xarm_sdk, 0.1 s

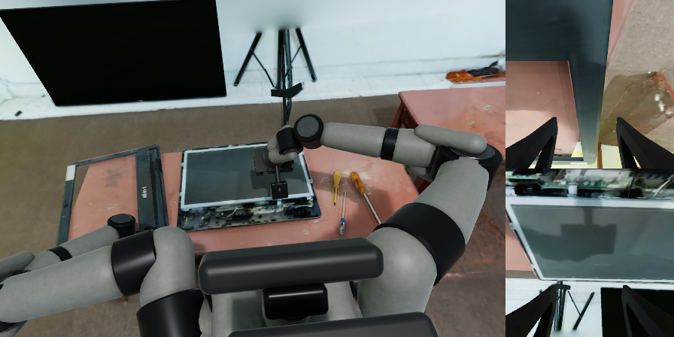R 426 -50 225, 36 0 -93, -2 100 0, 55. L 311 439 36, -5 36 -93, -99 -17 -1, 50. Camera -107 39 893, 63 -4 -78, -10 -99 -3
right.set_servo_cartesian([426.5, -49.9, 225.0, -179.7, 21.0, -178.6])
right.set_gripper_position(523)
left.set_servo_cartesian([310.7, 439.5, 36.2, -179.4, 21.3, -80.0])
left.set_gripper_position(469)

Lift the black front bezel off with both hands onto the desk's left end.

right.set_servo_cartesian([426.6, -49.7, 225.1, -179.8, 21.0, -178.6])
right.set_gripper_position(532)
left.set_servo_cartesian([311.4, 432.4, 71.4, -179.7, 21.4, -80.0])
left.set_gripper_position(473)
